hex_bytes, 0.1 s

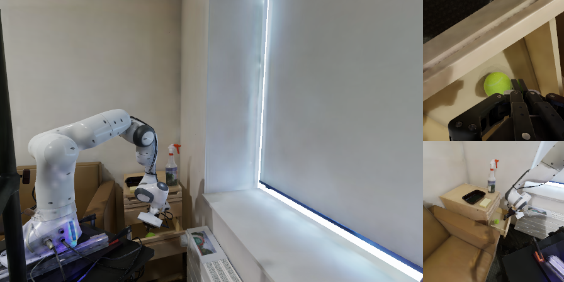R -377 713 1225, -33 91 26, -93 -36 8, 6. Camera 531, 0 12 99, 100 -2 0

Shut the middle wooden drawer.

8B67FD7D77C07C4809F45
